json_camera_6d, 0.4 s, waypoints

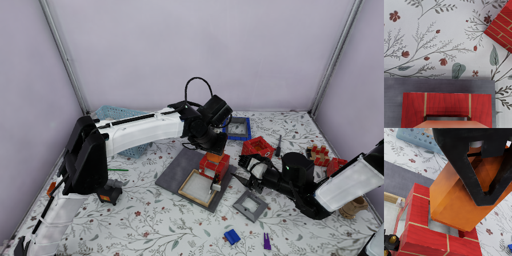R 152 125 726, -73 -23 64, 47 -86 23, 61. L 80 62 762, 34 32 88, 87 24 -42, 48. Camera 678, -1 -77 -64
{"right": {"position": [0.152, 0.125, 0.726], "rotation": [-0.498, -0.465, -0.732, 0.466, -0.855, 0.227], "gripper": 0.061}, "left": {"position": [0.080, 0.062, 0.762], "rotation": [0.354, -0.914, 0.201, 0.872, 0.245, -0.424], "gripper": 0.048}}

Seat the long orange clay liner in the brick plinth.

{"right": {"position": [0.152, 0.125, 0.726], "rotation": [-0.499, -0.465, -0.731, 0.465, -0.856, 0.227], "gripper": 0.062}, "left": {"position": [0.080, 0.073, 0.773], "rotation": [0.344, -0.919, 0.191, 0.871, 0.236, -0.432], "gripper": 0.035}}
